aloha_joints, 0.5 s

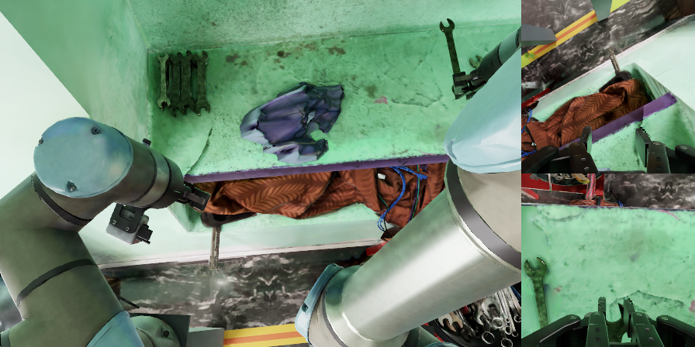R joints 54 -74 115 -142 -81 -42, 553 -410 83, 23 4 -97, -14 99 0, 21. L joints 40 -135 148 -117 -83 -26, 281 152 153, 24 -10 -97, 37 93 0, 50. Camera 73 1 759, 38 3 -93, 4 -100 -1
[0.699, -2.348, 2.576, -2.038, -1.456, -0.462, 0.57, 0.947, -1.291, 2.009, -2.473, -1.417, -0.736, 0.24]

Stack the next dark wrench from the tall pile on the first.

[0.699, -2.348, 2.576, -2.038, -1.456, -0.462, 0.57, 0.850, -1.196, 1.913, -2.462, -1.395, -0.832, 0.00]
